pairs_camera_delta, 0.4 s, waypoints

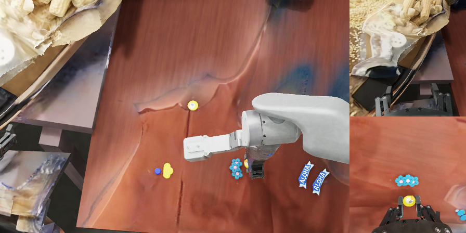R 158 95 1137, 0 31 95, -10 -95 31, 21. L -339 26 991, 8 -60 80, 99 10 -2, 70. Camera 1151, 0 -31 -95

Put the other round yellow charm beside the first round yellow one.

R: position x=-52 y=-73 z=+16 rotation rx=-0.3 ry=+0.7 rz=+2.7 grip=-6
